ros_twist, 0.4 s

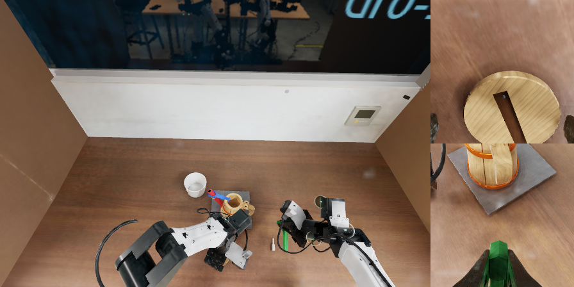R 249 -162 141, 41 58 -70, 81 -58 -1, 12. L 184 45 26, 2 -3 -100, -89 45 -3, 92. Camera -45 70 889, 66 1 -75, 3 -100 1

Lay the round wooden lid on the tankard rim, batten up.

right_twist: {linear: {x: 0.000, y: 0.000, z: 0.000}, angular: {x: 0.00, y: 0.00, z: 0.00}}
right_gripper: {position: 0.000}
left_twist: {linear: {x: 0.000, y: 0.000, z: 0.000}, angular: {x: 0.00, y: -0.01, z: 0.00}}
left_gripper: {position: 0.093}
